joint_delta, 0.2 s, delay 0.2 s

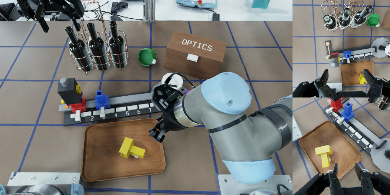R joints 118 -107 143 -147 -76 -28, 241 -20 159, 19 37 -91, 86 -51 -4, 47. L joints -88 -83 -93 -94 89 2, 443 251 371, -1 -2 -100, 2 -100 2, 88. Camera 4 6 702, 54 1 -84, 1 -100 -1

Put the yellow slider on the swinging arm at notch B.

R586593589273523480499
